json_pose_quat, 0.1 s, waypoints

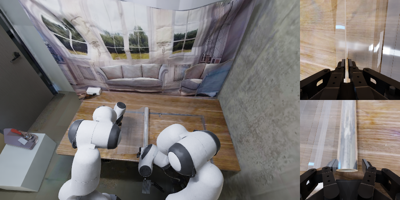R 362 -2 30, 62 5 -78, 9 -100 0, 51. L 559 313 49, -2 36 -93, 6 -93 -36, 6. Camera -54 -47 1145, 66 4 -75, 8 -100 2
{"right": {"position": [0.362, -0.002, 0.030], "rotation": [0.014, -0.944, -0.040, -0.328], "gripper": 0.051}, "left": {"position": [0.559, 0.313, 0.049], "rotation": [0.184, -0.982, -0.034, 0.004], "gripper": 0.006}}

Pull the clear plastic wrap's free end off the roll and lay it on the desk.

{"right": {"rotation": [0.012, -0.945, -0.039, -0.325]}, "left": {"position": [0.551, 0.322, 0.035], "rotation": [0.072, -0.996, -0.043, 0.003], "gripper": 0.000}}
